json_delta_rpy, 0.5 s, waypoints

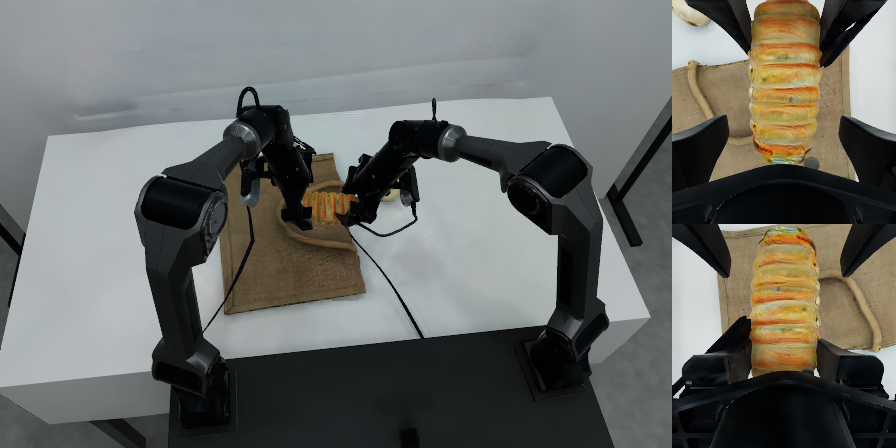R 313 21 172, 4 47 -88, 100 -9 0, 57. L 322 103 192, -1 -25 -97, -100 9 -2, 100. Camera -314 111 1070, 55 -6 -83, -10 -99 0

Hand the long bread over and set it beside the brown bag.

{"right": {"position": {"x": 2.1, "y": 1.3, "z": 12.1}, "rotation": {"roll": 0.6, "pitch": -0.6, "yaw": 0.2}, "grip": 0.31}, "left": {"position": {"x": 0.0, "y": 0.0, "z": 0.1}, "rotation": {"roll": 0.0, "pitch": 0.1, "yaw": 0.1}}}
